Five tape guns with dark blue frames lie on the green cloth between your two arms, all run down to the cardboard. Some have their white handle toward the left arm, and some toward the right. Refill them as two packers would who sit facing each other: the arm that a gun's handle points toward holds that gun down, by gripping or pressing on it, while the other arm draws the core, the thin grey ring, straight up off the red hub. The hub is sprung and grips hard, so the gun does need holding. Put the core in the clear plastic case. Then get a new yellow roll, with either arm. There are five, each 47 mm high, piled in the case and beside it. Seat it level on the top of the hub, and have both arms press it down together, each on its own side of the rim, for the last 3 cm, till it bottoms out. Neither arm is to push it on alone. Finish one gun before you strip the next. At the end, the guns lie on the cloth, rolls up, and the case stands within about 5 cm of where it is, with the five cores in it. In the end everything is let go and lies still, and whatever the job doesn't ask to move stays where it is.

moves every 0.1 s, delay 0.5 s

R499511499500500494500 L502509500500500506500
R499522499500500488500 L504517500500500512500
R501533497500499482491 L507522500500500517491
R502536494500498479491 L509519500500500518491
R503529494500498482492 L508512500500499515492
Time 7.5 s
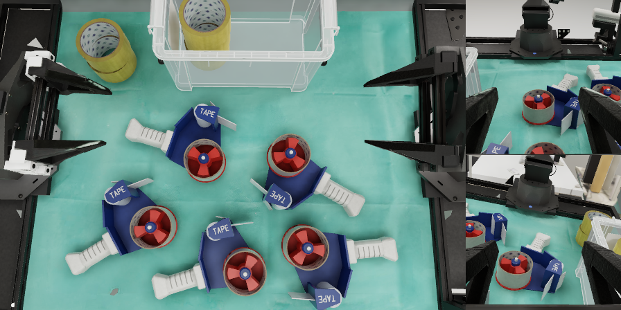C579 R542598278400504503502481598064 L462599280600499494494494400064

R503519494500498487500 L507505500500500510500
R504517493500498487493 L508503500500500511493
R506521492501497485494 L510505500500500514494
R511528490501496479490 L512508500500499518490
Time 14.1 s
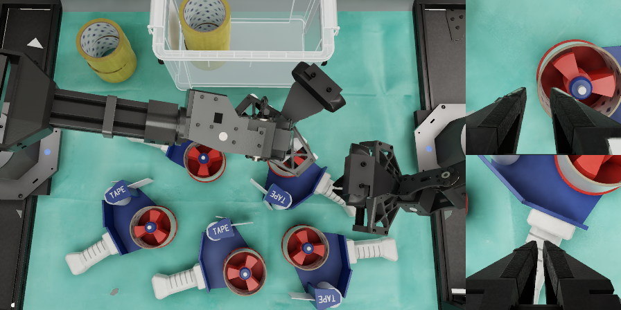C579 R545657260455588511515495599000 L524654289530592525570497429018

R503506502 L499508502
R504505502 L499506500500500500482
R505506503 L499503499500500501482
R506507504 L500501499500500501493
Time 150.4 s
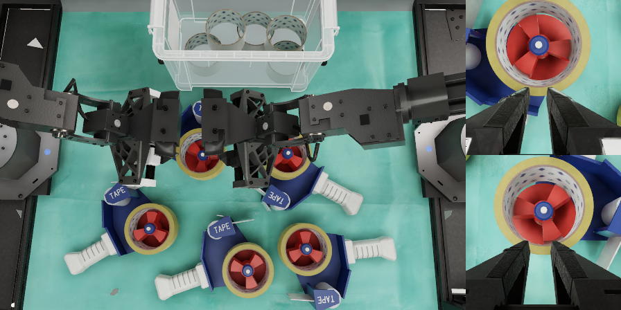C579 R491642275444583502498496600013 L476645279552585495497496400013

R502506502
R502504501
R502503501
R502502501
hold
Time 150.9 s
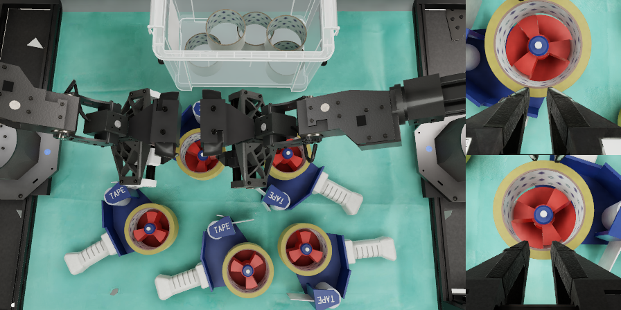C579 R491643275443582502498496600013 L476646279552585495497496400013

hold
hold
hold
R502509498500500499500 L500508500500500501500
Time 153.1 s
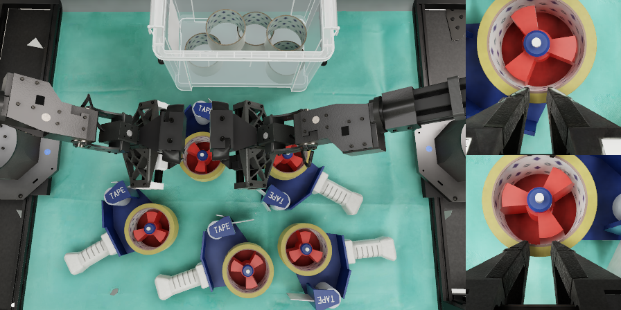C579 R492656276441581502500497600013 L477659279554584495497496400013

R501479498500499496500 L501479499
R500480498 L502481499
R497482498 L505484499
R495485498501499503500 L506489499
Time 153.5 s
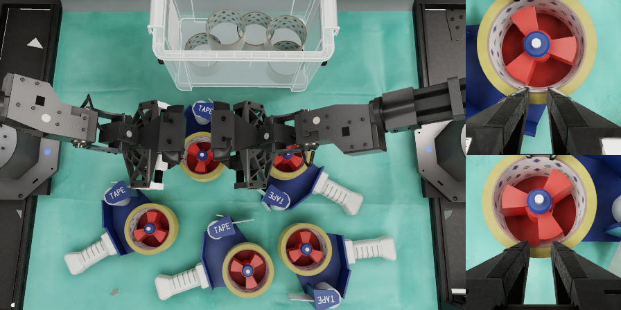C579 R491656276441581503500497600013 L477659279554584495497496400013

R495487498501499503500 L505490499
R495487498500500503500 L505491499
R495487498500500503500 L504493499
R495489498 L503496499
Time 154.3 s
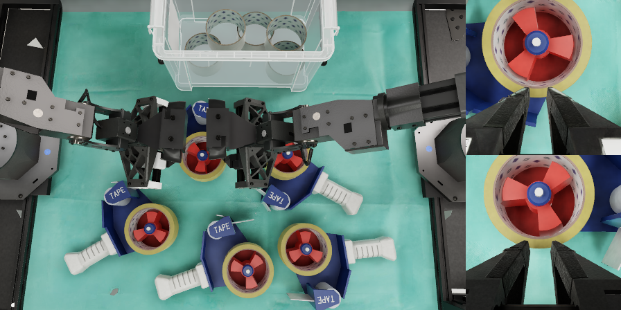C579 R493654276446584503499496600013 L476654279551586495497496400013

hold
hold
hold
hold
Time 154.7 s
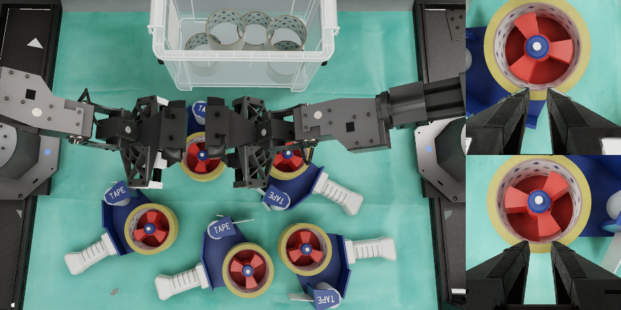C579 R492652276445583503500496600013 L477654279551586495497496400013

R504488500500500501510 L497487500500500499509
R508477500500500501510 L493475500500500499509
R527470501500500500537 L475467501500500499538
R545471501500500498532 L457468502500500501533
R553477501500500498530 L448475502500500502531
R553481501500499498514 L447483502500500503515
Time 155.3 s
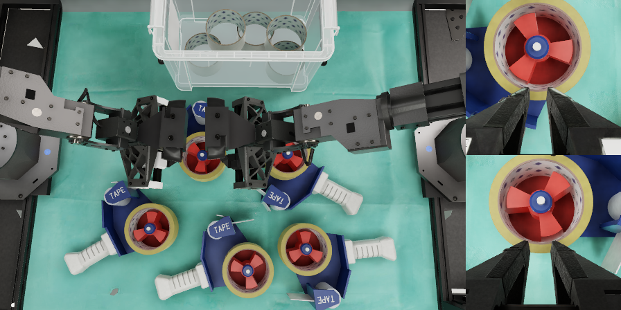C579 R492651276444583503499496600015 L477653279552586495497496400014

R541491500500499497507 L458490502501500503507
R531497500500500497500 L469496502501500503500
R518505501500500496500 L482504501500500504500
R510510500500500496500 L490508500500500504500
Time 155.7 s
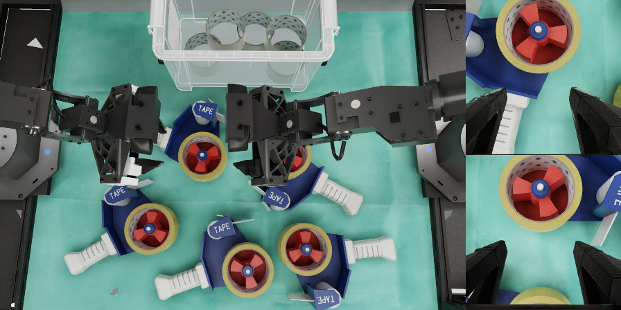C579 R500638276442582503500496600054 L469640279554584495497496400053

R506513500501500496500 L494511500500500504500
R505512500501499497500 L496510501500500503500
R505512500500499497500 L496510500500500503500
R504512500500500497500 L496510500500500503500
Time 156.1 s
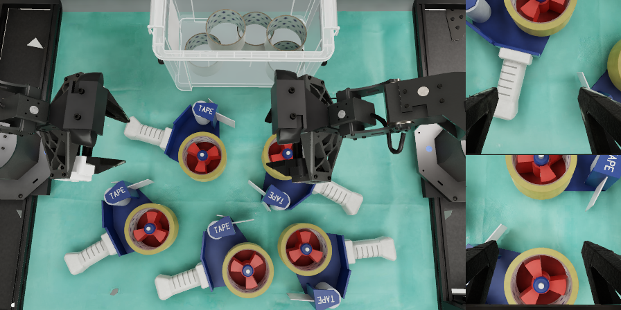C579 R512630276441581503500497600064 L457633280555584495497496400063

R502510501 L497508500500501503500
R501508501 L498506500
R500506501 L500503500
R500504501 L500502501
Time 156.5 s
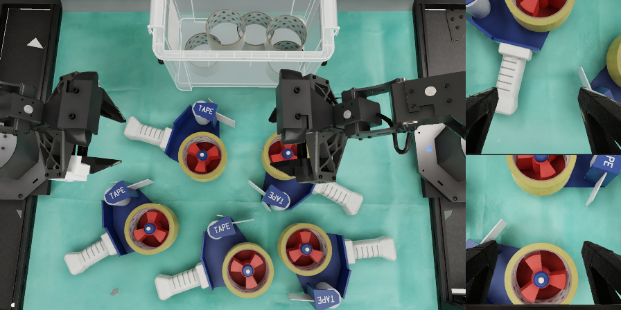C579 R514631276442581503500496600064 L455633280554584495497496400063

R500502501
hold
hold
hold
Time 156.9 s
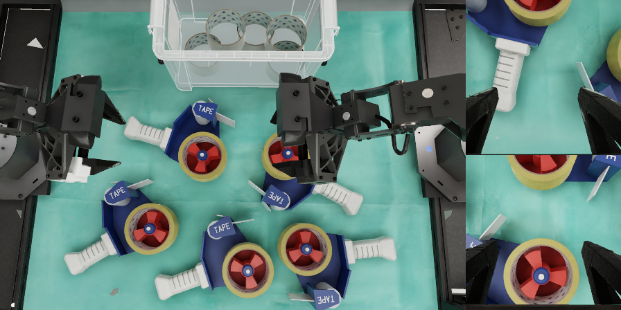C579 R514632276443582503499496600064 L455635279552585494496496400063

hold
hold
hold
hold
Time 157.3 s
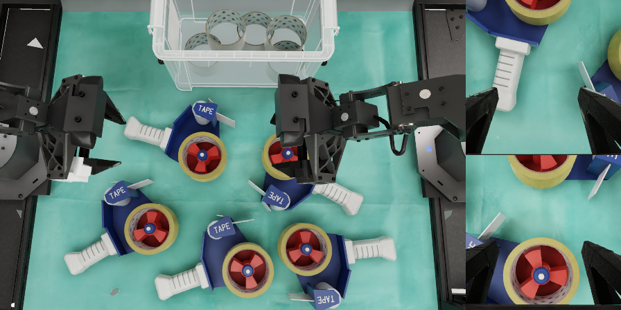C579 R514633276444583503499496600064 L455635280552585495496496400063

hold
hold
hold
hold
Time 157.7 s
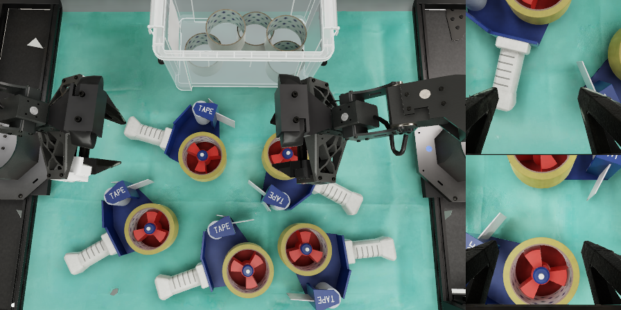C579 R514633276444583503499496600064 L454635280552585495496496400063

hold
hold
hold
hold
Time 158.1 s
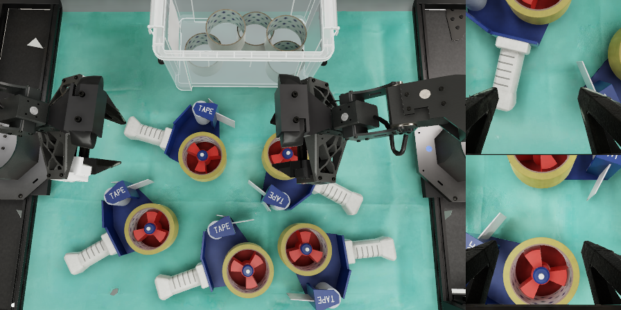C579 R514633276444583503499496600064 L454635280552586495496496400063

done
